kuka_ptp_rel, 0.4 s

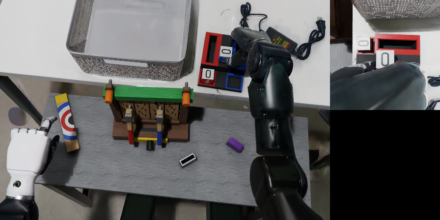R joints -63 2 -13 42 -89 13 55, 622 -73 66, 4 49 -87, 100 -6 2, 29, tips -29 85 167, -31 137 177, -32 98 117, -51 101 113, -69 103 108. L joints 8 33 -7 -21 57 13 8, 390 323 77, 74 -12 -66, 67 3 74, 40, tips -12 92 169, -14 149 179, 0 104 118, 20 108 119, 38 109 119. Camera 150 50 875, 36 3 -93, 8 -100 0

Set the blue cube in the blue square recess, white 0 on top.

R: PTP_REL {A1 0.02, A2 -0.03, A3 -0.19, A4 0.45, A5 -0.01, A6 -0.15, A7 -0.52}
R: GRIP(0.0)
L: GRIP(45.4)
